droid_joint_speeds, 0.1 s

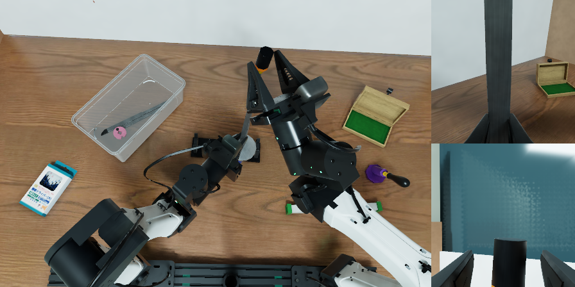R joints 40 72 52 50 9 -1, 314 -19 502, 74 42 52, 52 -85 -6, 50. L joints -41 86 20 65 -2 -1, 308 -5 218, 79 -62 0, -62 -79 0, 14. Camera -23 57 933, 41 0 -91, 4 -100 2

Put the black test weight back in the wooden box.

[0.03, -0.05, 0.02, -0.09, 0.05, -0.02, 0.46, 0.00, 0.00, 0.00, 0.00, 0.00, 0.00, 1.00]
